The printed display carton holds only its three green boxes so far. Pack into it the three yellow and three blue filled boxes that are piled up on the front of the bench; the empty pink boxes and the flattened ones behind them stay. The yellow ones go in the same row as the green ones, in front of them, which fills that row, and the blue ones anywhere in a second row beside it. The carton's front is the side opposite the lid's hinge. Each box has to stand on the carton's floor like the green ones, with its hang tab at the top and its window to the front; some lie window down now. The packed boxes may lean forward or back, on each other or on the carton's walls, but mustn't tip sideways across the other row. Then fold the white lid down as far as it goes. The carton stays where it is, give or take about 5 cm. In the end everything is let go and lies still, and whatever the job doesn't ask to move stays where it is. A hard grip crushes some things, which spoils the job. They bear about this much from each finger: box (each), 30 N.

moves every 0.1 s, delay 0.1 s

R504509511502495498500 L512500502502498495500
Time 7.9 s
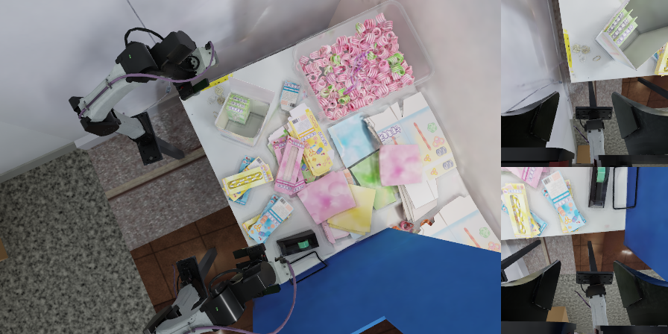C586 R506745192543589515536498407087 L457743335546587518533502406087

R509518523503491497500 L525499504505496490500
R509518523504490496500 L525498504505496489500
R512515528505489494500 L529493503505495486500
R515515531506488493500 L530488505506494483500
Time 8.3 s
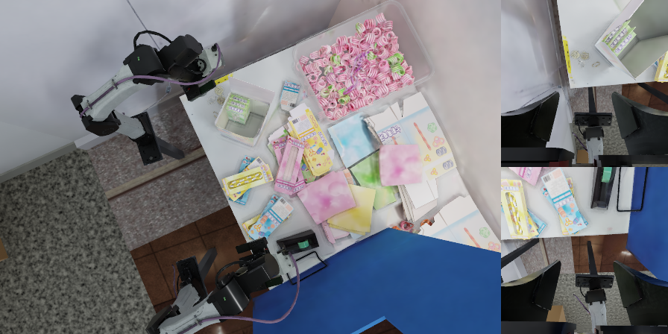C586 R508751194541590515539498408087 L462746335548586519534502406087

R516520533505488493500 L534488503506494482500
R513515529505489494500 L528487503505495484500
R515516531505489494500 L530488505504495486500
R517519534505488493500 L532489508503495487500
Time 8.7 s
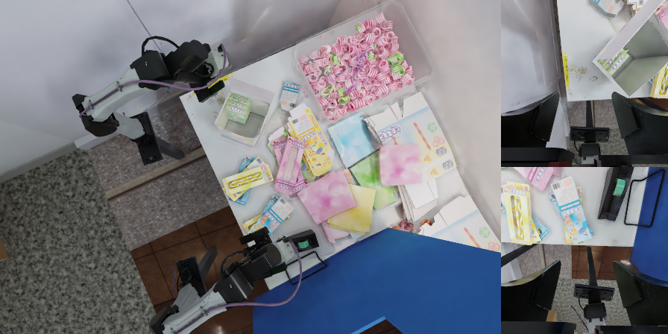C586 R512759202543588522547499412087 L471747336557578525537502407087

R518526537504487494500 L536493508502495489500
R518531538504487494500 L536495509502496491500
R519531539505486493500 L536494509501497493500
R519529538506486493500 L533488509502497493500
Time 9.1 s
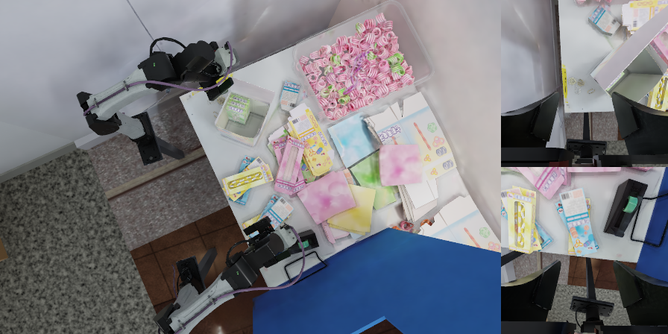C586 R517769210544586527555499416087 L480747338562574527539501408087

R518530536506486492500 L530482510502499492500
R516530534506486492500 L526481511502501492500
R513528530506486493500 L522484510501502493500
R512520527505488493500 L518487509500502494500
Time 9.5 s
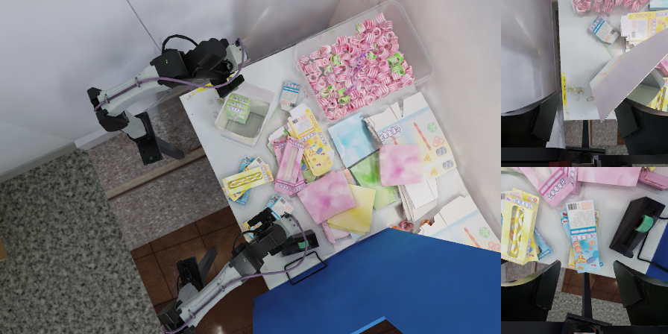C586 R521780216544583534563498422087 L487746341563572528540501408087

R510516521504491495500 L515488509500502495500
R508514515503493496500 L511488511501502495500
R505514510501495498500 L509488513501502495500
R503514507500496499500 L508489512501502496500
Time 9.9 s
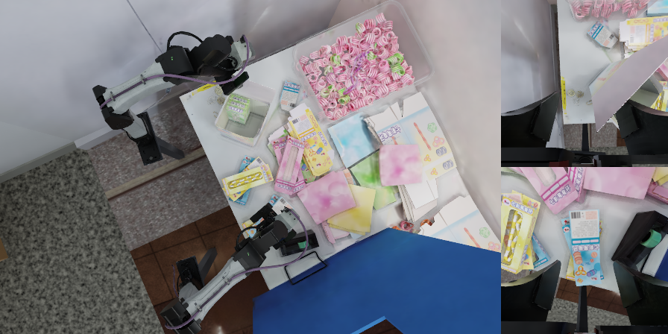C586 R523786220544581538568498426087 L491747342564572527539500408087

R503512506500496499500 L508489511502502496500
R503511505500496499500 L508489509502502496500
R502509505500497500500 L505491509501501497500
R502506505 L504491511
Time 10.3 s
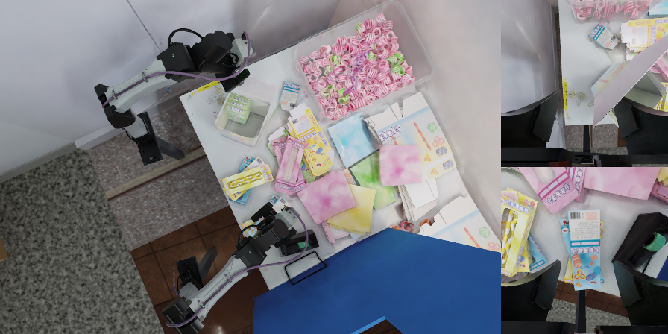C586 R524789220544581538569497427087 L491747345564572527539500408087

R501504505 L503493512501499498500
R501502504 L503493509
R501502504 L503492506
R501502504 L503492505
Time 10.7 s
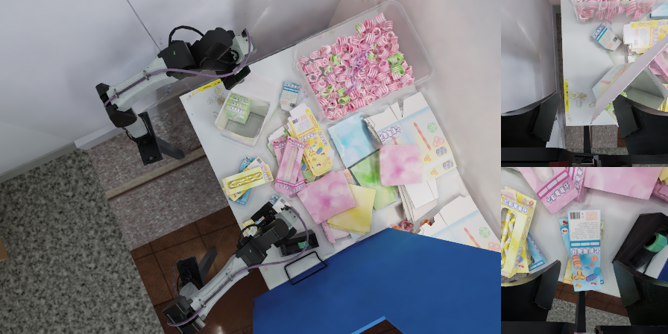C586 R524790220544582538569497427087 L492747346563572528540500408087

R501502504 L502491505
R500501503 L502491505
L502491505
L502493504
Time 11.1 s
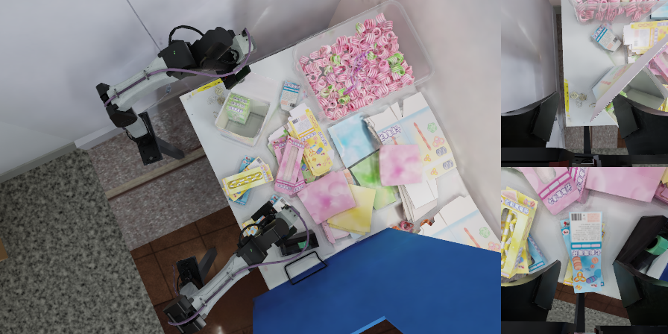C586 R524791221543581539570497428087 L492746347564572528540500408087

L501496502
hold
hold
hold
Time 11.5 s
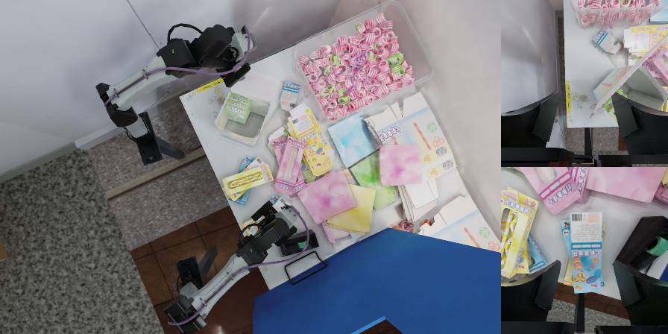C586 R524791221543581539570497429087 L492745348565570529540501408087

hold
R500510500498500502500 L503502505499501499500
R499521500496500504500 L507503512
R501531502495500506500 L509506519
R502534503494500507500 L510508522501501499500
R502532503494500507500 L509514520500502500500
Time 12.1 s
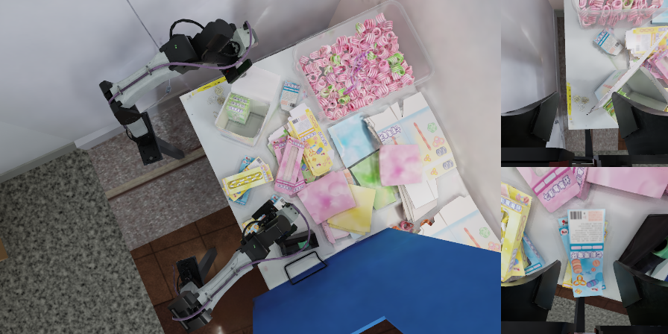C586 R524797222539585536570498429087 L494747352565571528540499408087

R502528503495500506500 L509516519
R502520503496500504500 L509514516
R501515502497500503500 L509513515
R502506503499500501488 L507512509
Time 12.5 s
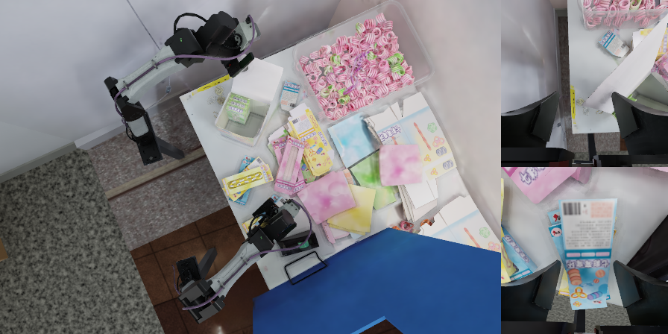C586 R523809221531590529570499429087 L495750358565571527539499408087

R503500503500500500488 L506511505
R503496504501500499493 L504510501
R503496503 L503509500
R503496503 L503509500
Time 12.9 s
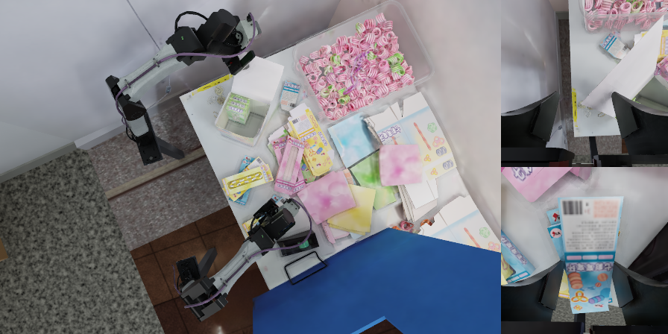C586 R523811221530591529570499429076 L496751360566570527539499408087

R503496503 L502509500
R503496503 L492498495
R502496503 L481485490499500502500
R501498501 L472473485
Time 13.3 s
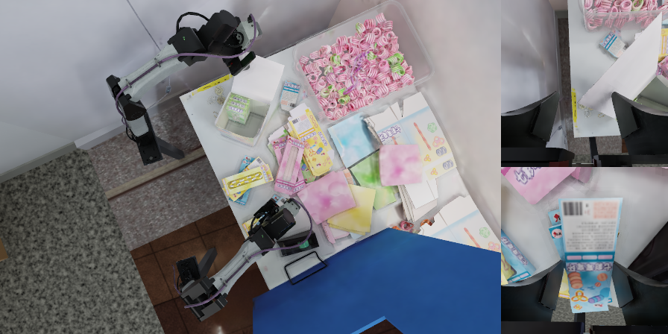C586 R524810221531590529570499429076 L496752360565571526538499408087

R499500500499500500494 L468465484507502500500
R499501500499500501494 L468455484515504496500
R499501499499500501492 L467458478520507494462
R498501499 L469469474523510494462
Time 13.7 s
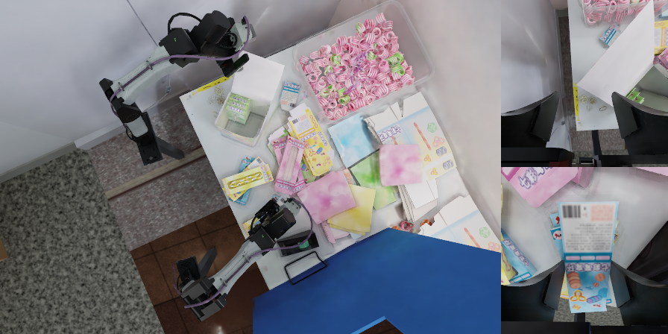C586 R525809222532590530570499429070 L490747357565571527536503407080

R497502498499500501490 L474481470524512493476
R497502498499500501493 L480486467525513492500
R497502497499500501486 L482488466525513491500
R498502497499500501489 L484486466524512489500
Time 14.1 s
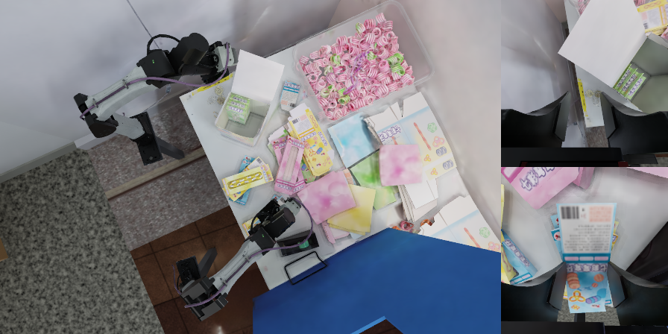C586 R525809222532590530571499429062 L481747347570565530524517405049

R498502497499500501491 L488483476520509489500
R498502497499500501491 L489485476519508489500
R498502497499500501491 L489488474519507490500
R498502497 L488493472517507491500
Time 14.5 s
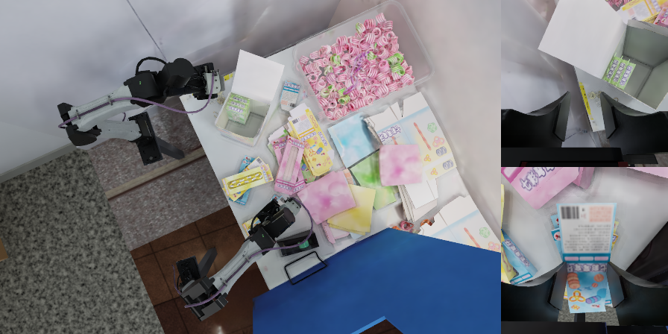C586 R525809222532590530571499429060 L476748336579554529512532406049

R492491495497502501490 L486492471516507491500
R486480492496503501490 L486492472516506489500
R483472491496505501490 L486495471515506490500
R479467502495506502490 L485496471515506490500
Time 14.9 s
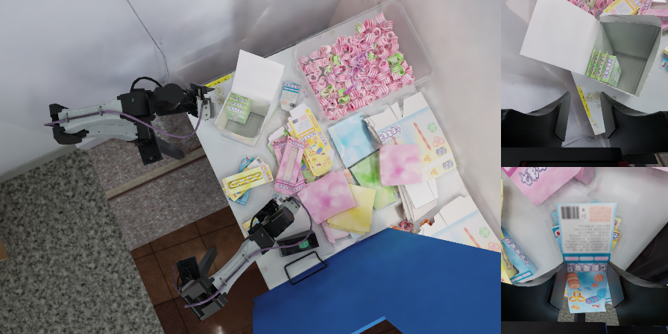C586 R523809222530591528571498429060 L472752322585546524500546411049

R477466512495507503490 L485496472515505490500
R478468521496507503490 L486497472514504490500
R478473524496508503490 L485498472514504490500
R478482522494509504490 L486498474513503489500
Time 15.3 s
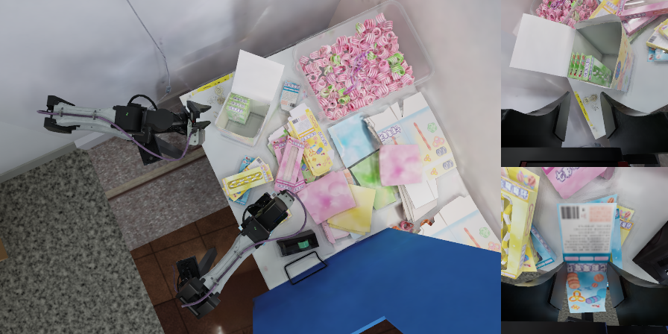C586 R516801227527593525570498429060 L468756310590540518491556418049

R478489521493509504490 L486499474513502489500
R477490522494509504490 L486500475512502489500
R478488522495510503490 L487500475511501489500
R479487523496510503490 L487500476511501489500
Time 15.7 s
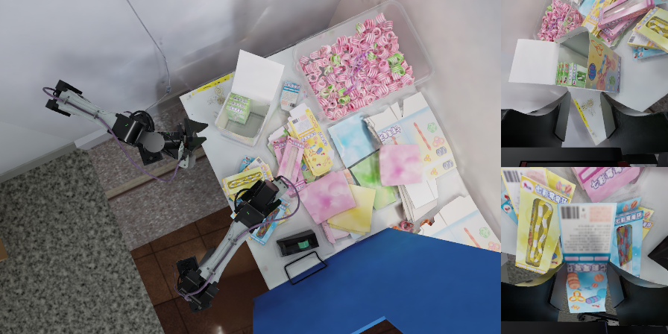C586 R509796237525595521568499427060 L465761296594534510483568428049

R479487523496510502490 L489500476511501490500
R479488522496509502490 L490502477511501490500
R478489522496509502490 L491504476511501491500
R485492512496508501490 L494501486507498493500
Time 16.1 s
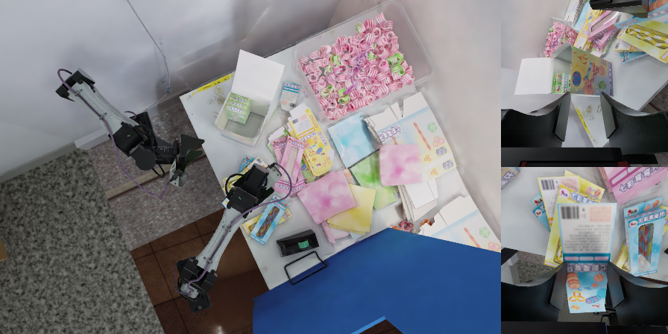C586 R501792250522596519565500424060 L461766282596526501479578441049

R486493511498507501490 L495501484507499493500
R486493511499506502490 L494500480507501491500
R485492517500506501490 L492504474508504491500
R489494513500504501490 L493505470509506491500
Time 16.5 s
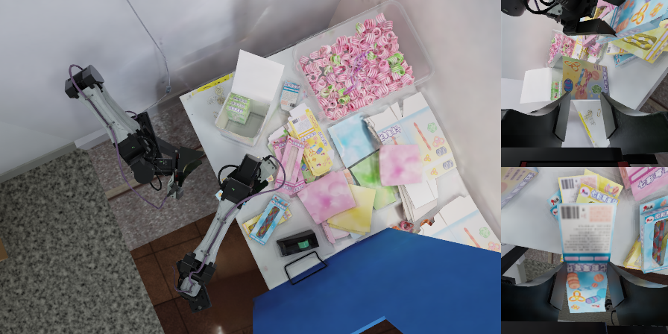C586 R496790256521596518562501422060 L459771273597524497478585452049

R493497504499504501490 L495504469509505491500
R499499496498504500490 L496502472508505492500
R502499496499504500490 L497501470507506492500
R502499497499504500490 L499501469507508492500
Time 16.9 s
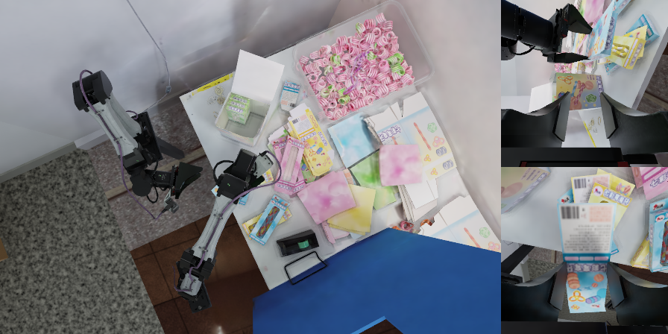C586 R493789259520596519562502422060 L457777261597521489476592468049

R503499497499503500490 L499501470507508493500
R503499497 L501499470506509493500
R503499499 L502495470504510493500
R503500499 L502494471503510494500
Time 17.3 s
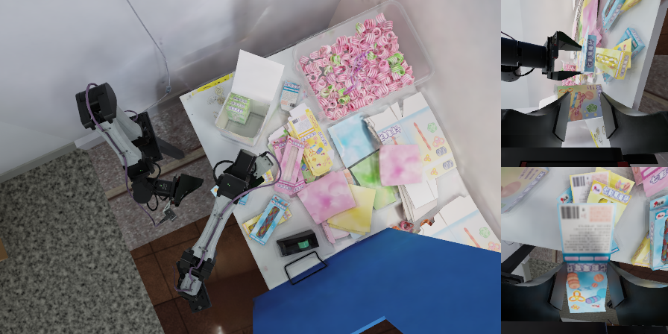C586 R493789258520596518561502420060 L458781252597519482478596481049

R503500499 L501493474503509495500
R503500499 L500491479501508495500
L503491483500505496500
L505491487500502497500
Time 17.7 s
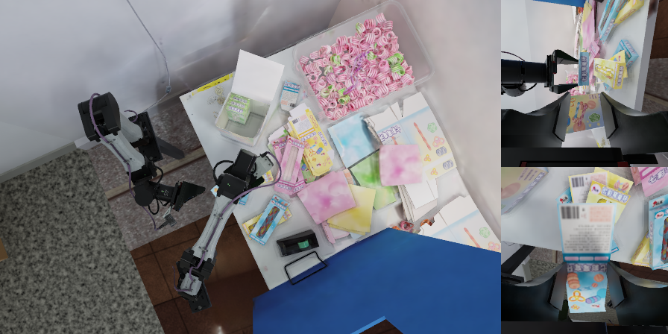C586 R493789258520596518560502420060 L459782246595517475479597489049

L507493490
L508491490499500498500
L510489491498499497500
L511489492499498497500
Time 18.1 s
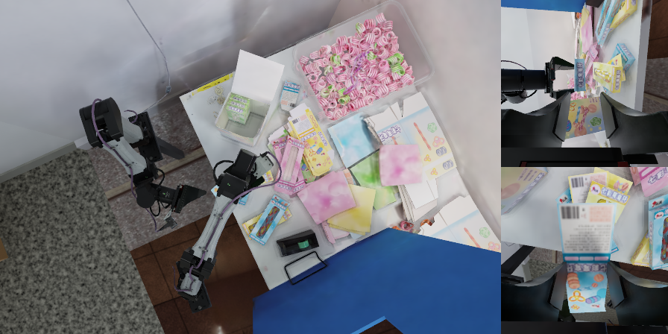C586 R493789258521596517560502420060 L460784244595518473479598494049

L509489493498498497500
L507487494497499497500
L505486496496499498500
L504486496496499498500
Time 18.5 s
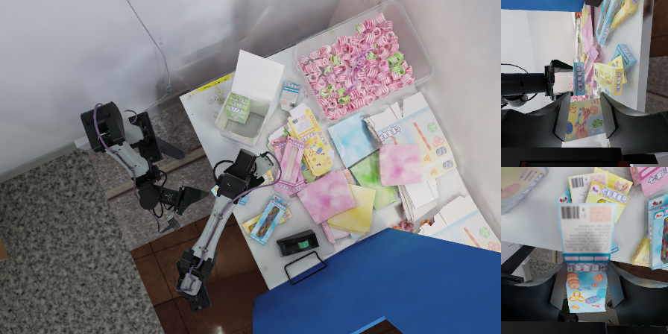C586 R493789258521596517560502420060 L462785243595518474480598496049

L503487496496499498500
L503487496496499498500
L502489497496499498500
L501492499
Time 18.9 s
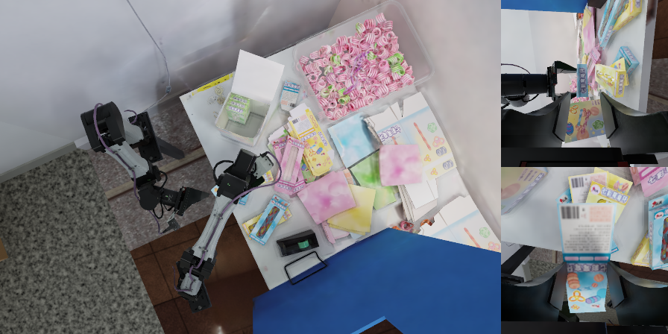C586 R493789258521596517560502420060 L462783242595517474481598495049

L501495501
L500496501
L500496501
L500496501
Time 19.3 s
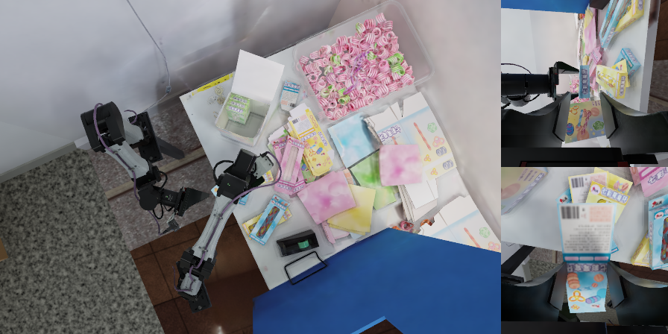C586 R493789258521596517560502420060 L463782241595516474481598493049

L500497501
L500497501
L500498501
hold
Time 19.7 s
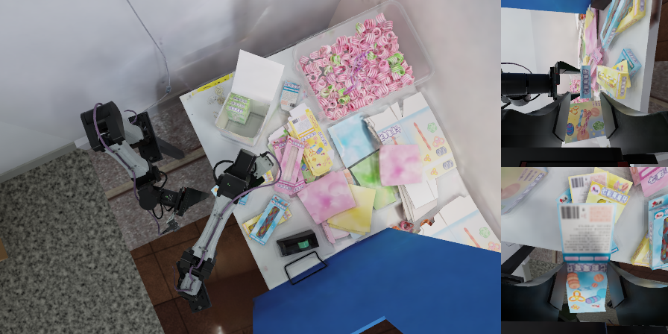C586 R493789258521596517560502420060 L463782241595516474482598492049

hold
hold
hold
L510498497500497500486
L519497494500495500486
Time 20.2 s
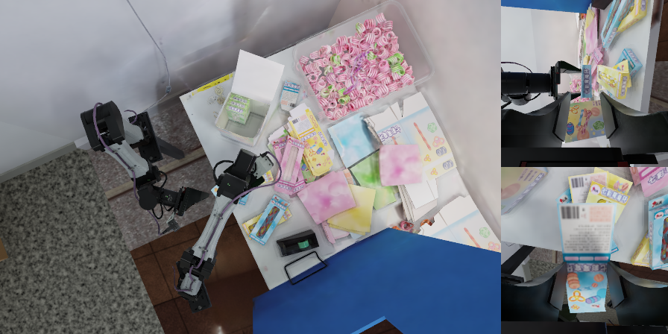C586 R493789258521596517560502420060 L463781241595515474482598491047

L518499494500495500491
L517509495503496502490
L515514497504496502490
L517513496504496502494
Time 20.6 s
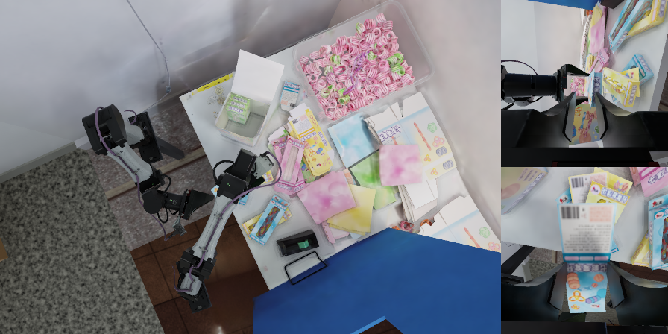C586 R493789258521596517560502420060 L469777240597513479484598487029

L515512496503497502500
R498500501 L511512499503497502500
R496501501 L511513501503497502489
R496501501 L511514501504497502489
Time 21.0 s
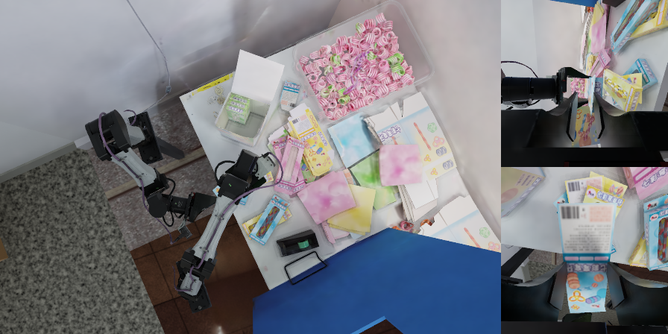C586 R495788258522596517559501420060 L472777238598513482485598486024

R495501500 L512515502504497502493
R495501500 L511515500504497502500
R496501501 L508514498504498503500
R497501500 L505515498504499503493
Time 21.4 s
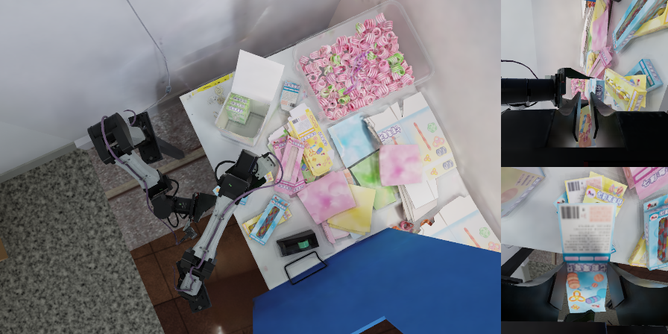C586 R495788258522596517559501420060 L476778238598512485485598486015

R497501500 L502515500504500503493
R498501500 L501517500505500503500
L501517500505500503500
L501517500505500503500
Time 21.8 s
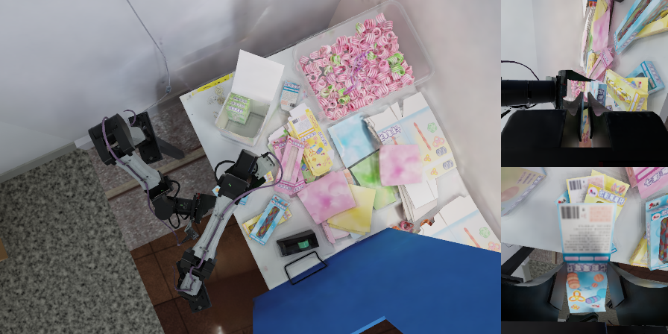C586 R494788258521596517560501420060 L477778238598512486486598486006

L500514500504500503500
L500510501503500502500
L500509501503500502500
L499509501503500502500
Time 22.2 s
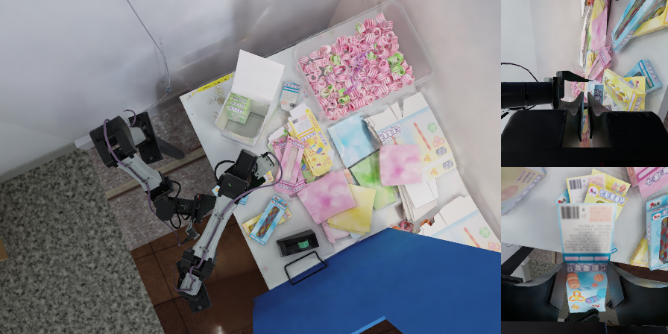C586 R494789258521596517560501420060 L477779238598513486485598487006

L499508501502500502500
L499507501502500502500
L499506501502500502494
L499506501502500502494
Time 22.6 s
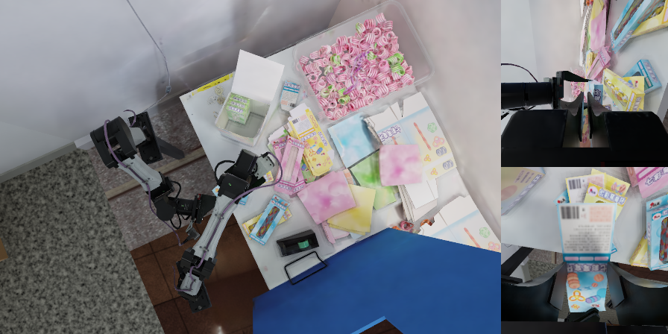C586 R494789258521596517560501420060 L477780238598513486485598488006

L499503501
R500498500 L499502501
L499502501
hold
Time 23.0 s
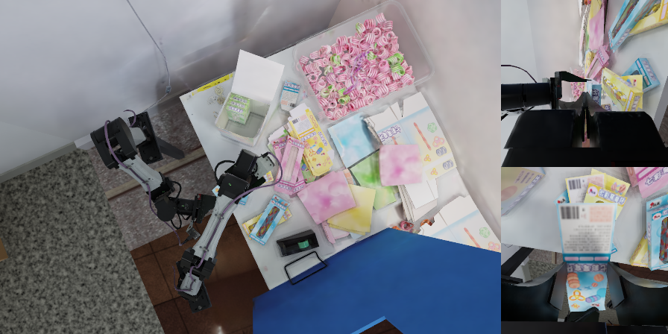C586 R494789258521596517560501420060 L477781238598515487484598490000

hold
hold
hold
hold
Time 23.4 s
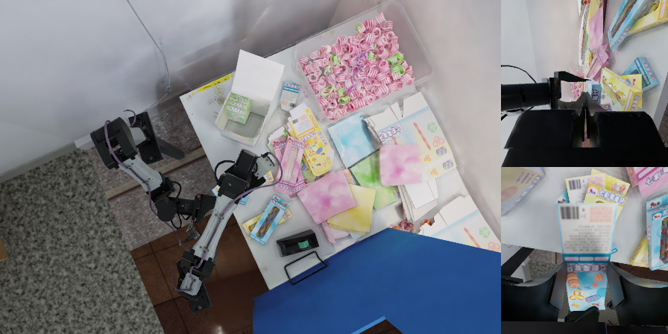C586 R494789258521596517559501420060 L477782238598515487483598490000

hold
hold
hold
hold
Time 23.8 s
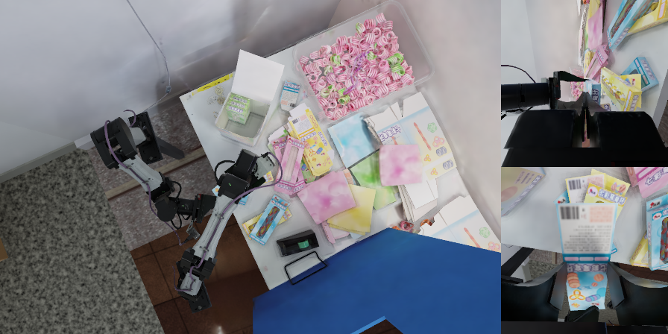C586 R494789258521596517559501419060 L477782238598516487483598490000

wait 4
L500498500
L500498500
L500498500
L500498500
L500498500
L500498500499500499540
L500498500499500499540
L500498500499500499539
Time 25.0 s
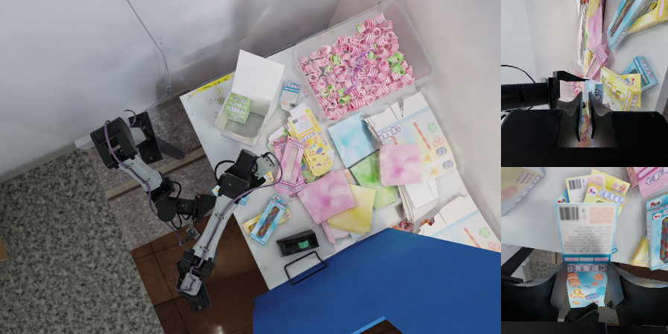C586 R494789258521596517559501419060 L477782238598516487483598490023

L500499500500500500512
L500499500500500500507
R501498501
R501499501
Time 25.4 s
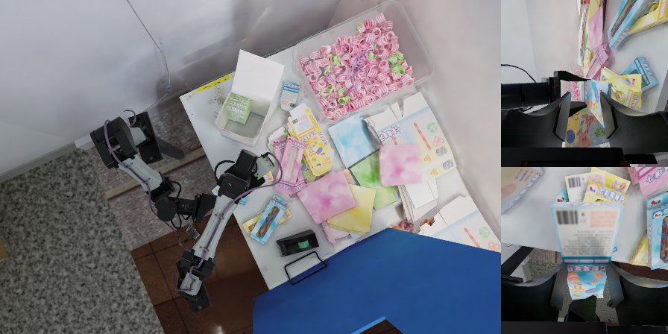C586 R494789258520597516559501420060 L477782238598516487483598490048

R501498501
R501499501 L490498501499504499500
R501499501 L480497501498507499500
R501499501 L481497500498507499500
R501499501 L481493497498507499500
R501499501 L482492495497507498500
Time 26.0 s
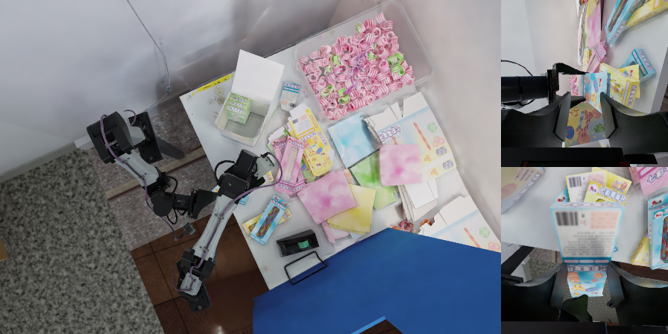C586 R494789258520597517560501420060 L473782242597516485482598491048

R501499501 L481491496497507498500
L483490495496507498500
R501499501 L488489494496505498500
L490489494497505498500
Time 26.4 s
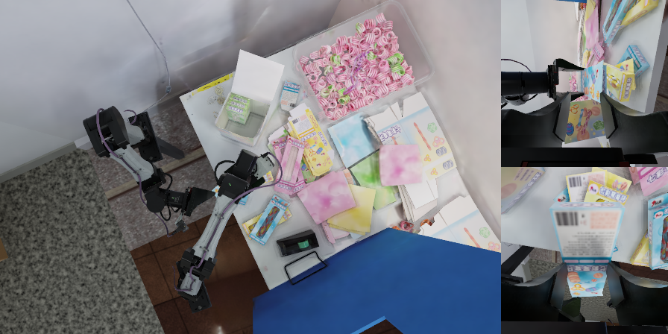C586 R494789258520597517560501420060 L468782243597516480482598492048

L491491495497504498500
L490492497498504499500
L489492497498504499500
L490491496498504498500
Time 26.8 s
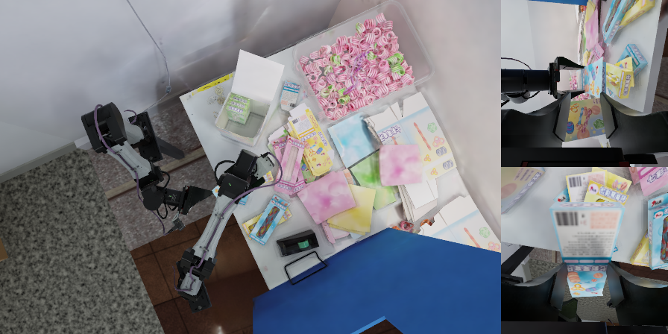C586 R494789258520597517560501420060 L465782244596516478482598492048

L493492495497503498500
L496493494498502499500
L497492494497502498500
L497491493497502498500
